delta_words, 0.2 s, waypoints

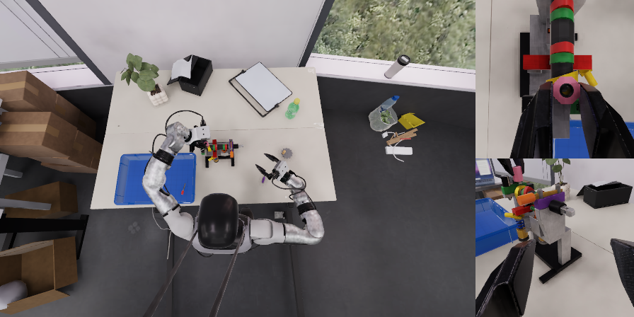R 116 858 260, -78 7 62, 63 2 78, 59. L -127 831 325, 48 87 4, 9 0 -100, 19. Camera 1053, 1 95 30, 100 -1 0

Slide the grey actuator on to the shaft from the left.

R right 0 tipaway 0 open 1 L right 4 tipaway 0 close 14
